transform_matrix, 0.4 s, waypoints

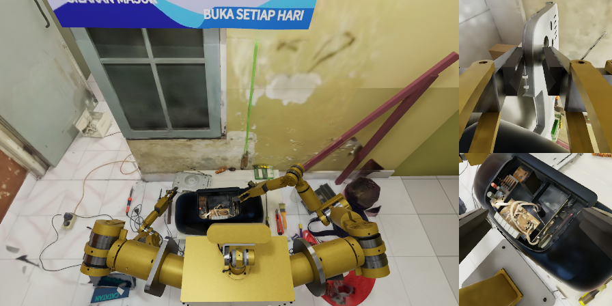R 403 -42 514, 18 57 -80, 69 -65 -31, 91. L 570 384 223, 84 -34 -42, 39 -15 91, 20. Camera -183 32 1787, 56 -1 -83, -1 -100 1
right matrix: 0.699 0.692 0.180 0.403 0.500 -0.653 0.569 -0.042 0.511 -0.308 -0.802 0.514; gripper: 0.091
left matrix: 0.373 0.395 0.840 0.570 0.928 -0.154 -0.339 0.384 -0.004 0.906 -0.424 0.223; gripper: 0.020

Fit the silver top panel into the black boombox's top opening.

right matrix: 0.698 0.693 0.182 0.403 0.500 -0.653 0.568 -0.042 0.512 -0.306 -0.803 0.514
left matrix: 0.296 0.239 0.925 0.567 0.955 -0.074 -0.286 0.385 0.000 0.968 -0.250 0.289; gripper: 0.000
